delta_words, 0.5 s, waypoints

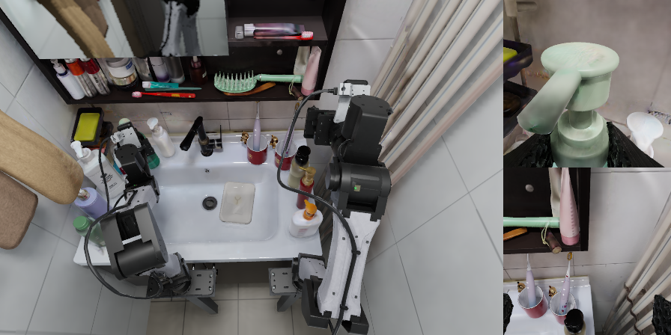R 180 463 429, 6 37 93, 100 0 -7, 94. L -392 710 571, -39 8 92, 92 -5 39, 34. Camera 946, -1 85 53, 100 1 0

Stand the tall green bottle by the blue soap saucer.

R right 0 tipaway 0 L left 29 down 7 away 44 cw 3 tipleft 2 close 10
